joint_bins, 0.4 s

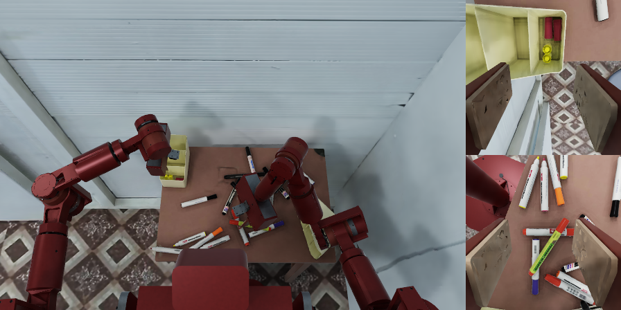R joints 160 -99 -112 -80 52 133 -55, 324 -66 201, -14 31 -94, 93 38 -2, 39. L joints -3 86 -10 -69 -79 95 30, 513 181 185, 10 -1 -100, -99 6 -10, 40. Camera -1 -21 1282, 44 -1 -90, 0 -100 1

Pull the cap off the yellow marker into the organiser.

done
